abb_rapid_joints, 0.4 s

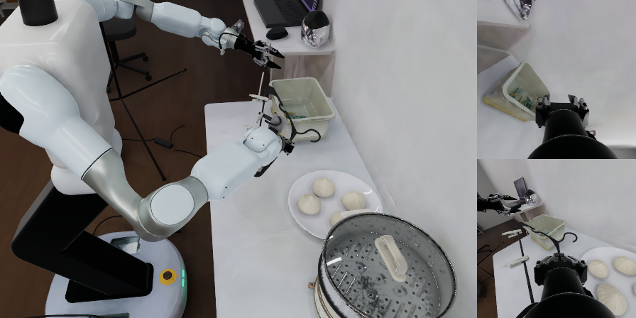R joints -10 61 -39 77 64 -30 -6, 627 64 158, 46 68 -57, 74 -65 -17, 6. L joints 26 -19 23 -73 -137 26 20, 653 397 276, 82 -52 -25, 4 -38 92, 63. Camera 357 -862 974, 8 72 -69, 99 -11 0
T_ROB_R: MoveAbsJ [-9.6,61.4,-39.1,76.8,63.9,-29.7,-6.1], vmax, fine, tool0;
T_ROB_R: g_MoveTo 5.7;
T_ROB_L: MoveAbsJ [26.2,-18.9,23.0,-72.5,-136.6,26.3,20.0], vmax, fine, tool0;
T_ROB_L: g_MoveTo 63.3;

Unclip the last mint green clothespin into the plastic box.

T_ROB_R: MoveAbsJ [-7.6,57.9,-47.4,78.9,60.5,-26.1,-10.9], vmax, fine, tool0;
T_ROB_R: g_MoveTo 0.0;
T_ROB_L: MoveAbsJ [24.9,-18.6,24.9,-72.5,-137.2,25.8,20.5], vmax, fine, tool0;
T_ROB_L: g_MoveTo 64.4;
